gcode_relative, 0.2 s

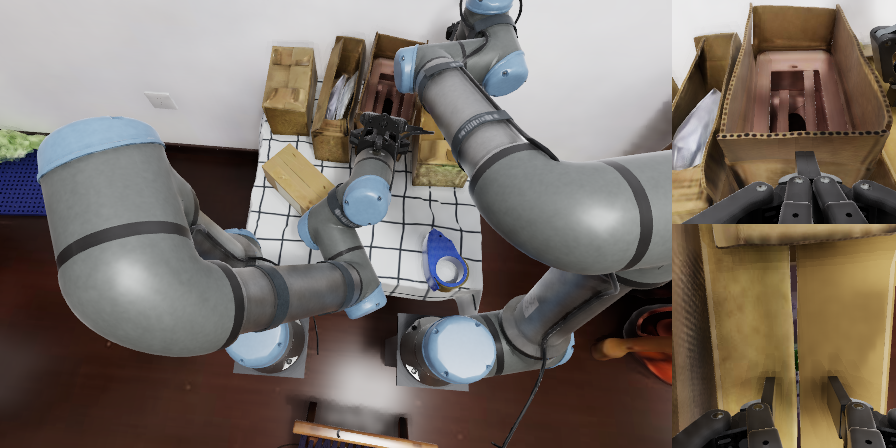R 578 -199 143, 0 -3 -100, -7 -100 3, 37. L 463 -33 200, 83 -12 -55, -14 -99 -1, 1. Camera -32 36 966, 32 2 -95, 7 -100 0

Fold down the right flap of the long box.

T1 G91 G1 X0.2 Y0.1 Z-1.3 A0.0 B0.0 C0.0 S35.1
T2 G91 G1 X0.0 Y0.0 Z0.0 A0.0 B0.0 C0.0 S0.0
